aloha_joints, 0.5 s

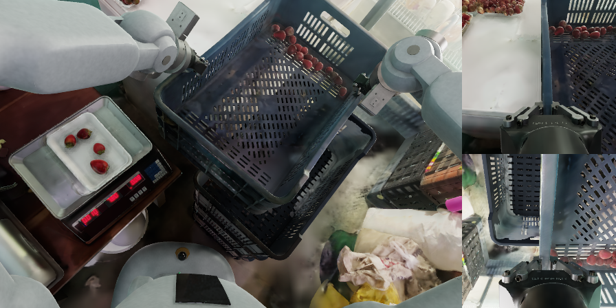R joints -115 -44 70 89 -6 20 -62, 583 -406 343, 33 -24 -91, 57 82 -1, 12. L joints 112 71 -57 -97 -143 15 -3, 609 31 340, 51 -36 -78, -56 -82 1, 12. Camera 140 45 989, 33 -15 -93, 8 -98 19
[1.955, 1.247, -0.996, -1.698, -2.499, 0.268, -0.047, 0.12, -2.014, -0.762, 1.214, 1.555, -0.110, 0.353, -1.082, 0.12]

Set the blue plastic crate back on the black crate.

[1.929, 1.278, -1.115, -1.845, -2.592, 0.198, -0.222, 0.00, -1.864, -0.539, 1.151, 1.699, -0.215, 0.414, -1.140, 0.00]
